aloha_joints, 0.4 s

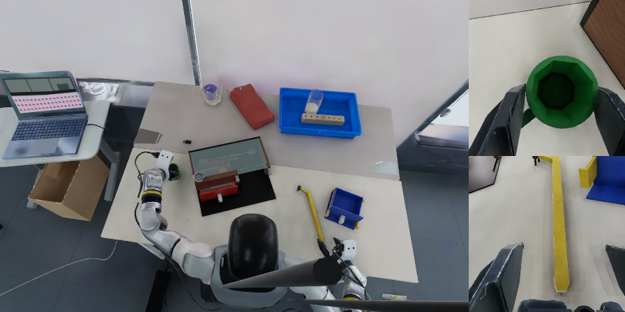R joints 52 -48 -19 -5 60 -6 42, 139 -299 37, 83 32 -45, 20 -94 -29, 64. L joints -54 68 -40 37 -52 44 -34, 373 315 66, 58 -16 -80, -25 -97 1, 50. Camera -101 41 1093, 48 2 -88, 7 -100 1
[-0.935, 1.194, -0.699, 0.652, -0.910, 0.775, -0.595, 0.61, 0.915, -0.845, -0.339, -0.084, 1.054, -0.103, 0.739, 0.78]

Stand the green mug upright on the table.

[-0.917, 1.181, -0.705, 0.671, -0.899, 0.750, -0.591, 0.48, 0.917, -0.847, -0.341, -0.084, 1.055, -0.102, 0.739, 0.79]
